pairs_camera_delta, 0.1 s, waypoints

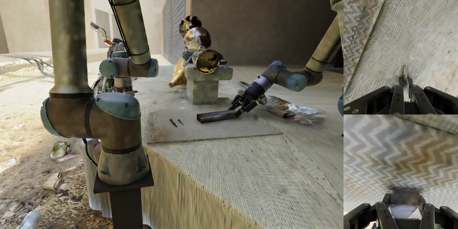R 299 -9 1045, -71 71 0, 30 30 -91, 57. L -215 31 1051, 3 95 32, -87 18 -46, 11. Camera 369, 0 -95 -31

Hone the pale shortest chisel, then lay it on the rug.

R: position x=+0 y=+0 z=+1 rotation rx=+0.2 ry=+0.3 rz=+0.5 grip=-40 | L: position x=+0 y=-54 z=-18 rotation rx=+0.1 ry=+0.6 rz=+0.5 grip=-11
